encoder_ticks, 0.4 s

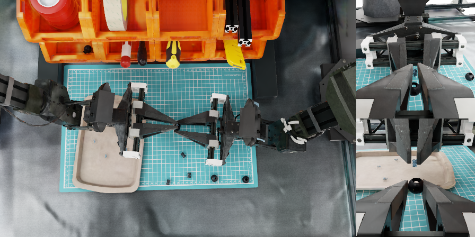R joints 21 33 52 28 -84 -1, -58 -36 68, 12 99 -2, 99 -12 -2, 13. L joints -7 27 45 -1 -70 1, -58 -18 102, -12 -99 -2, -99 12 1, 2. Camera -176 -5 800, 18 -4 -98, -3 -100 3
2282,2428,2637,2367,1087,2032,13,1968,2354,2556,2038,1252,2054,2

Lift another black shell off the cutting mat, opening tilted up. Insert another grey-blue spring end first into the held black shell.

2283,2426,2637,2366,1077,2030,0,1968,2353,2556,2038,1252,2054,0
